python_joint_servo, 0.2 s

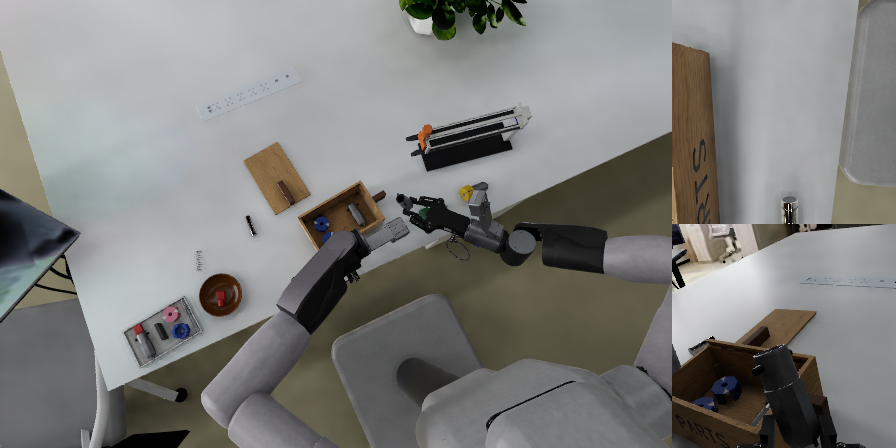R joints 37 61 -89 -100 68 -30 -4, 449 -104 117, 74 65 -17, 60 -76 -24, 29. L joints -69 32 95 -93 -18 65 -50, 390 96 33, 1 0 -100, -99 -12 0, 29. Camera 283 172 1120, 20 -9 -98, -41 -91 0
right.servo_j([0.646, 1.063, -1.546, -1.744, 1.194, -0.522, -0.069])
right.gripper.move(0.029)
left.servo_j([-1.203, 0.552, 1.663, -1.618, -0.318, 1.139, -0.879])
left.gripper.move(0.029)

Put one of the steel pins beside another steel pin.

right.gripper.move(0.012)
left.servo_j([-1.201, 0.542, 1.685, -1.599, -0.362, 1.121, -0.831])
left.gripper.move(0.028)
